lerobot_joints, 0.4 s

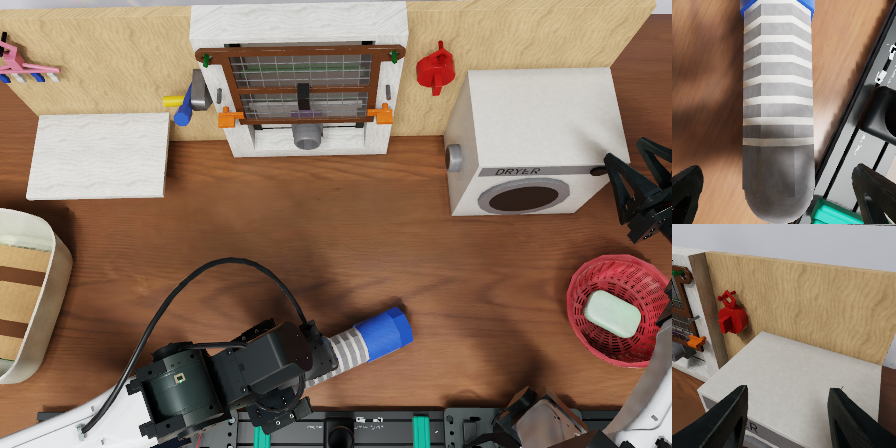R joints -45 64 47 -6 -70 -23, 309 -338 311, 89 43 -14, 44 -90 0, 42. L joints -65 50 35 -51 0 -1, 81 69 114, 16 -36 -92, -91 -42 0, 81. Camera 13 8 914, 33 0 -94, 0 -100 0
{"right_j1.pos": -45.4, "right_j2.pos": 64.3, "right_j3.pos": 46.8, "right_j4.pos": -6.0, "right_j5.pos": -70.4, "right_j6.pos": -22.5, "right_grip.pos": 46, "left_j1.pos": -64.9, "left_j2.pos": 50.3, "left_j3.pos": 34.7, "left_j4.pos": -51.4, "left_j5.pos": 0.4, "left_j6.pos": -0.5, "left_grip.pos": 89}

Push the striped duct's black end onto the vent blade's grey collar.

{"right_j1.pos": -45.4, "right_j2.pos": 64.3, "right_j3.pos": 46.8, "right_j4.pos": -6.0, "right_j5.pos": -70.3, "right_j6.pos": -22.5, "right_grip.pos": 46, "left_j1.pos": -65.1, "left_j2.pos": 56.6, "left_j3.pos": 30.0, "left_j4.pos": -41.8, "left_j5.pos": 0.0, "left_j6.pos": -0.6, "left_grip.pos": 90}
